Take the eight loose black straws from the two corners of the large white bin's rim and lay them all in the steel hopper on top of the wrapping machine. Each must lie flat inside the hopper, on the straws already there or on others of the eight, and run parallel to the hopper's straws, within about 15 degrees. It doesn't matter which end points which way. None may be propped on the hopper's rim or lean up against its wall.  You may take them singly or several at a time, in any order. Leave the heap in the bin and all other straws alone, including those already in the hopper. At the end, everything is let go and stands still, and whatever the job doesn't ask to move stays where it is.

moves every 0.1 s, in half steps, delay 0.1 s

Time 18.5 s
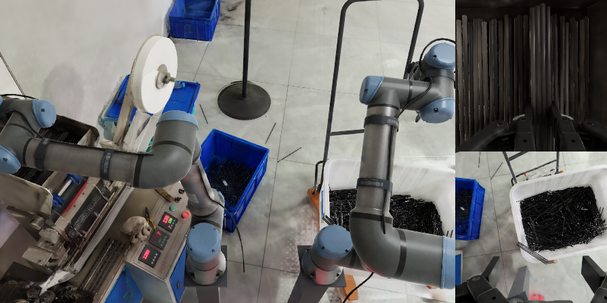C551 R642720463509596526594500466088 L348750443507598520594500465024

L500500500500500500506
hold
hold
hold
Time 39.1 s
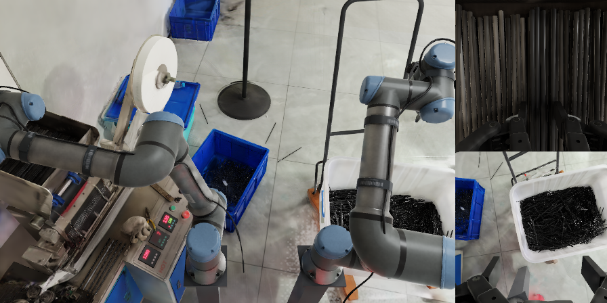C551 R642720463509596526594500466088 L336750447505599513594500465034

hold
L500490500
L500478500
L500454500500500500509
L501440498500500500509
L506418496495500502513
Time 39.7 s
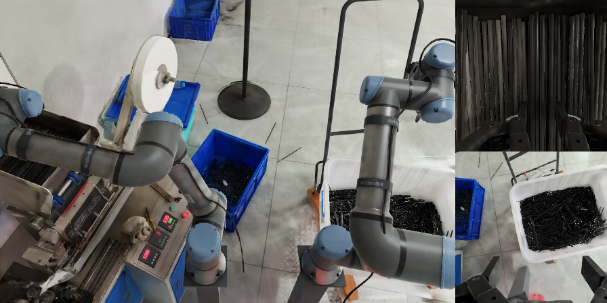C551 R642720463509596526594500466088 L336745447505599513594500465038

L510408496490500503505
L520400493485500505510
L525404491483500506506
L528420489484500507510
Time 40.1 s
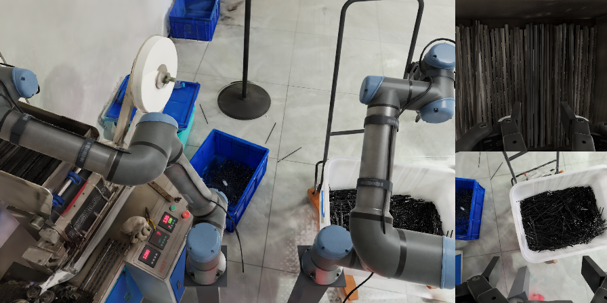C551 R642720463509596526594500466088 L338728446503600507594500465049

L525434491488500504505
L519460495495500502500
L512472496
L507490498
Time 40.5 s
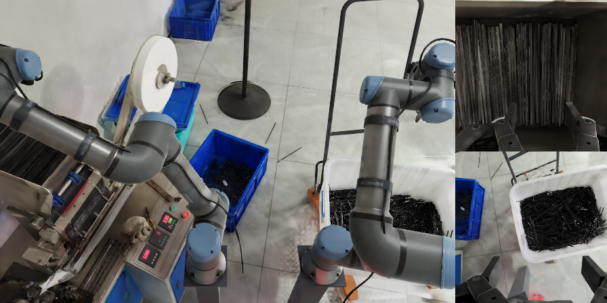C551 R642720463509596526594500466088 L342717444500600501594500465057

L504492500
hold
hold
hold
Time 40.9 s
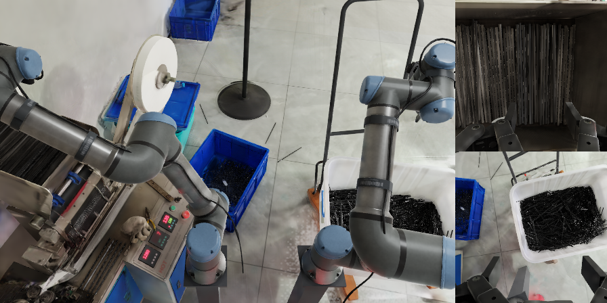C551 R642720463509596526594500466088 L343716444500600501594500465057

hold
hold
hold
hold
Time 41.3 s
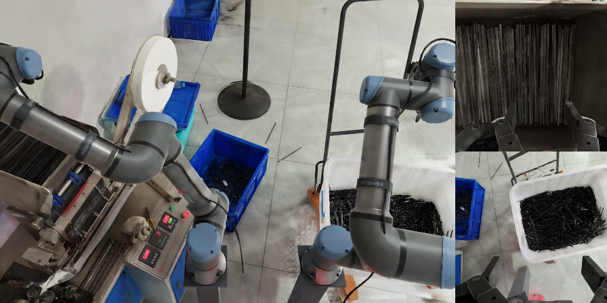C551 R642720463509596526594500466088 L343716444500600501594500465057

hold
hold
hold
hold
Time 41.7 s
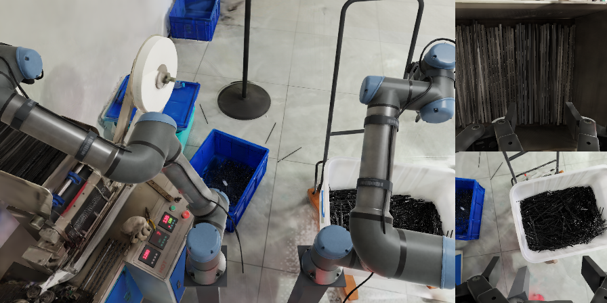C551 R642720463509596526594500466088 L343716444500600501594500465057

hold
hold
hold
hold
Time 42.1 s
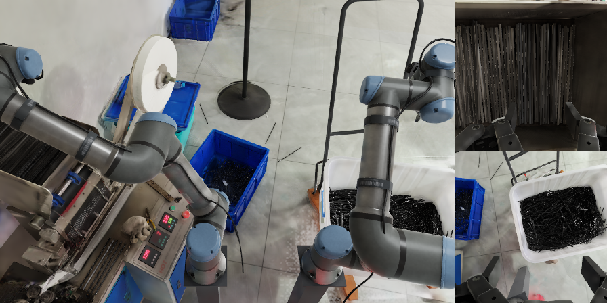C551 R642720463509596526594500466088 L343716444500600501594500465057

done
